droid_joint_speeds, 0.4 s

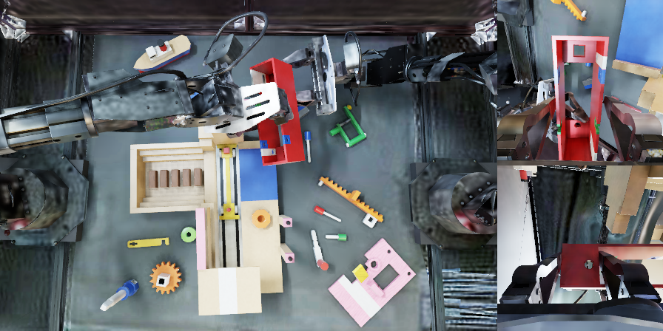R joints -54 30 33 119 86 -162, 238 -61 143, -15 98 14, -99 -14 -8, 46. L joints 18 11 8 -3 32 -79, 150 -42 174, 16 -60 -79, -8 79 -61, 61. Camera 0 1 699, 12 0 -99, 1 -100 0

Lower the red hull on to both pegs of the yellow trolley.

[0.00, 0.00, 0.00, 0.00, 0.00, 0.01, 0.99, 0.01, 0.01, -0.01, -0.01, 0.01, -0.01, 0.79]
